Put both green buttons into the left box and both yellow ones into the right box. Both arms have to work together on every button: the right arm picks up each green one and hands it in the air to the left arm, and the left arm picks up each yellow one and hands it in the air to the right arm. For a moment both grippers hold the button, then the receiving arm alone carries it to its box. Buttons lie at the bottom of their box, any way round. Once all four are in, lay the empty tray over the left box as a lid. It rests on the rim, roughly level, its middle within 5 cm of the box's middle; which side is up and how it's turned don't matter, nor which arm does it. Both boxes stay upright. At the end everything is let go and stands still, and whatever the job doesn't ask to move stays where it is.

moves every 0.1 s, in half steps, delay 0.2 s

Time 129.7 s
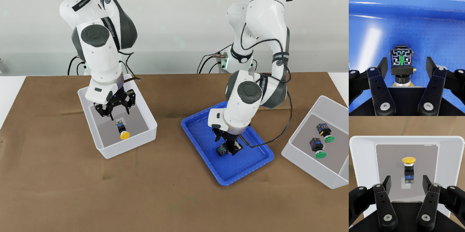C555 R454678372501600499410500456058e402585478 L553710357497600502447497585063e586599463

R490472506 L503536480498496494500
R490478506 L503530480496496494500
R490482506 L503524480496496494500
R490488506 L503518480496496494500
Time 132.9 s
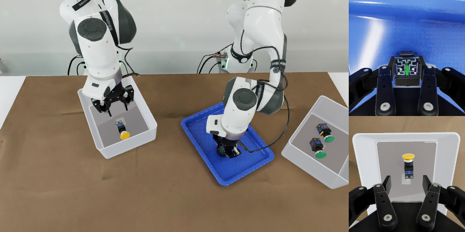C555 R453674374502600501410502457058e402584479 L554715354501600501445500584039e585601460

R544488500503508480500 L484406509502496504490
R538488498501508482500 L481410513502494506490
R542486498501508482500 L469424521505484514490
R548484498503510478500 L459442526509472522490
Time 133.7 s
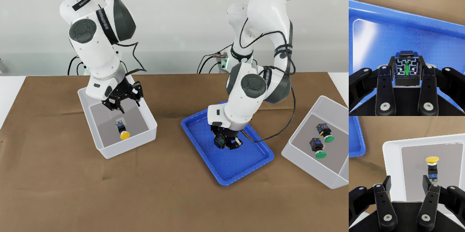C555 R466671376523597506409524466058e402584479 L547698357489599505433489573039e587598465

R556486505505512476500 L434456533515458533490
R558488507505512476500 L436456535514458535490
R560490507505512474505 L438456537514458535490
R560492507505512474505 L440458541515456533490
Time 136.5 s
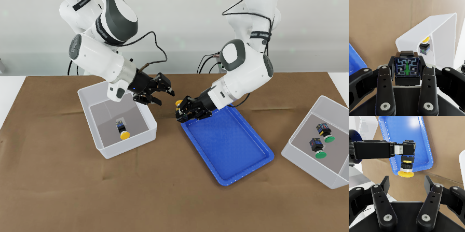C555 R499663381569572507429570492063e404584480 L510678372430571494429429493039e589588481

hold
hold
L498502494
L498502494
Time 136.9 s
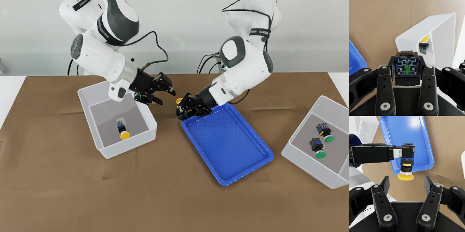C555 R499664381569572507429570492063e404584480 L510677373430571493430429492039e590587483

L498502494
L498502494
L498502494
L498502494
L498502494
L498502494
L498502494
L498502496
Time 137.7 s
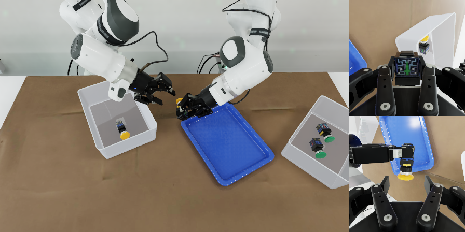C555 R499664381570572507429570492063e404584480 L510677373430571493430429493039e590587483

L496502496
L496500496
L496498496
hold
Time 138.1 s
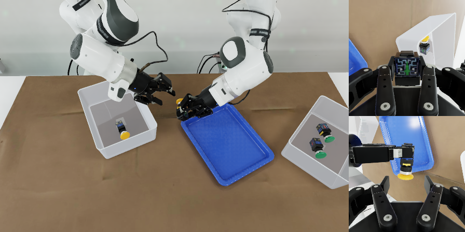C555 R499664381570572507429570492063e404584480 L510678373430571493430429493039e590587483

hold
hold
hold
hold
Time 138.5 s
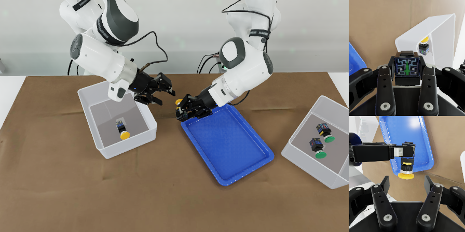C555 R499664381570572507429570492063e404584480 L510678372429570493430429493039e589588482

R516514501502502498500
R528526501504504498500
R544544502504504500500
R554556500504504498500
R558560501506504498500
R552556498506502500500
R542550496
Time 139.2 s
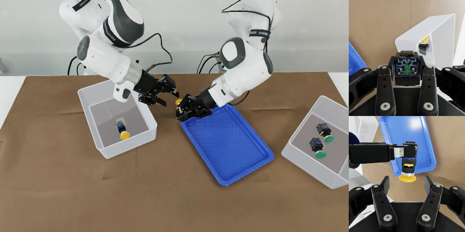C555 R505668382570571505429570493063e403585477 L510678372429570493430429493039e589588482

R528538493
R524534493
R520530491
R522530491
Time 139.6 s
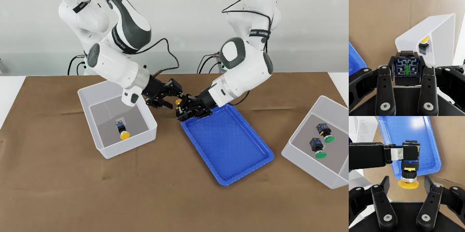C555 R509672383571570506430571495063e403587473 L510678372429570493430429493039e589588482

R524530493
R524530493
R524532491
R520528491
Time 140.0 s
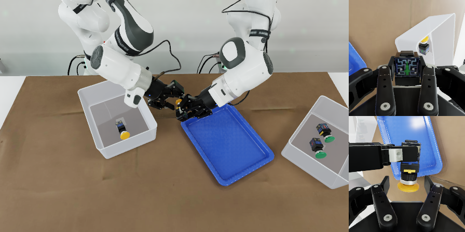C555 R511674383571570506430571495063e403587471 L510678372429570493430429493039e589588482

R515524489
R513520489
R509518488
R509518488
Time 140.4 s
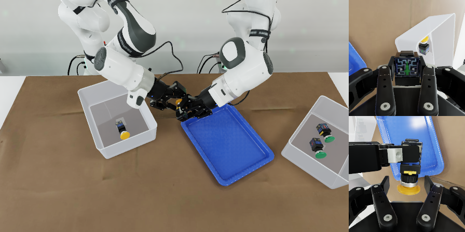C555 R512675384571570506430571495063e403588470 L510678372429570493430429493039e589588482

R511518488502500504460
R511514488502500502460
R510510490500498500460
R504504494500498500460
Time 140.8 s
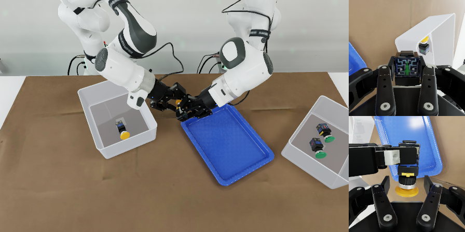C555 R512677383570571506429570496053e403589469 L510678372429570493430429493039e589588482

R500500496500500500469
R498500498500500500469 L498500504
R496500500500500500469 L496500506
R496500500 L496500506
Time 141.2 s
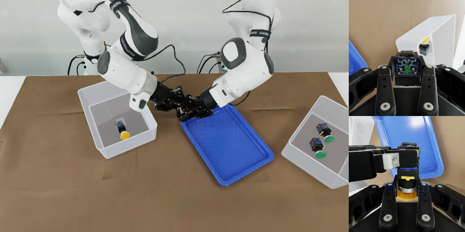C555 R514678382570571507429570496031e402590466 L511678372429570493430429493039e590588482

R496500500 L496500506
R496500500 L496500506
R496500500 L496500506
R496500500 L496500506
L496500506
L496500506
L496500506
L496500506
L496500506
L496500506
L496500506
L496500504500500500525
L496500504500500500525
L496500504500500500525
L498500502500500500520
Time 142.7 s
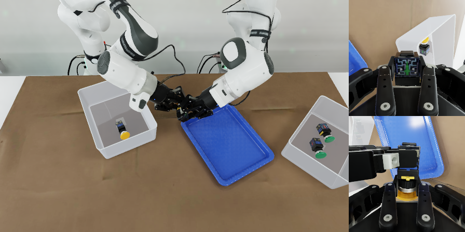C555 R514678382570571507429570496030e402590466 L510678372429570493430429493041e589588482

R502498504 L508500496500498500508
R504498506 L514502491
R504496506 L514502491
R504498506 L514502493
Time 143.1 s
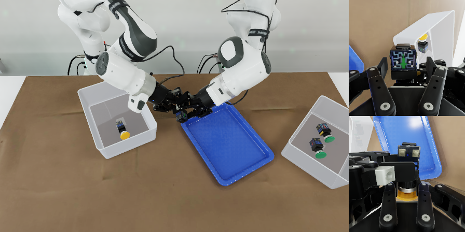C555 R513678381570571507429570496030e402590466 L508677374429570494430429494064e589588482

R504498506 L510502494
R504498506 L506502496
R502498504
hold
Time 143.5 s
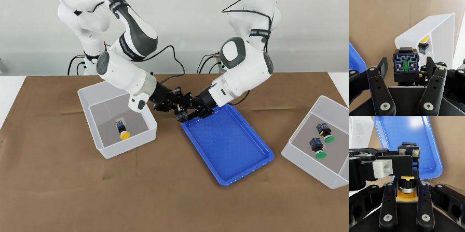C555 R513678382570571507429570496030e402590466 L510677373429570493430429493064e590588482

R480486501 L514488503
R464474500 L528474505
R436468509496496508490 L544466504500498496500
R413464518493492516490 L554462504502498492500
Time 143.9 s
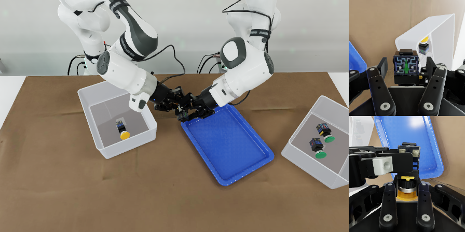C555 R513678382570571508429571496030e402589467 L511677372429570493430429493064e590587483

R401464528489492524490 L560466505505498488500
R394476539487490529490 L550486502507496480500
R388490547484490535490 L536508498509494474500
R382502551484490537490 L522524491509492470500
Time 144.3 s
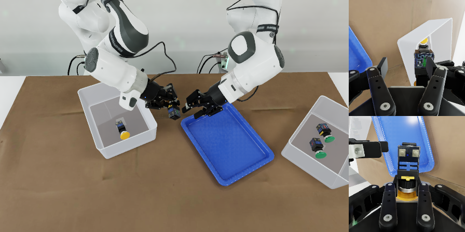C555 R503673383566574510426567492030e402587474 L519671371432573491428431490064e592586486

R402506540487492531490 L510522490507494478500
R398504537487492531490 L503526480507494476500
R394504537486490533490 L501532472507492474500
R384502539486490535490 L502540462507490470500
